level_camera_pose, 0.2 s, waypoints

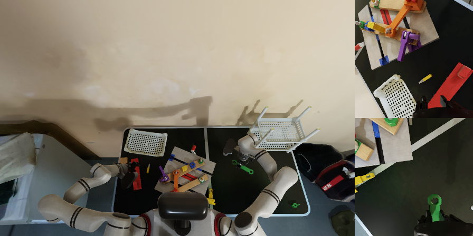R 377 1192 359, 11 99 -5, 50 -1 86, 21. L -247 1177 334, 30 90 32, -63 44 -64, 34. Camera 1329, 0 87 50, 100 0 0
R594798340511599495550499586021 L438794334530590532437544436034

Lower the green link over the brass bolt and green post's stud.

R586794340509599494558500581000 L438794334531590532437544436034
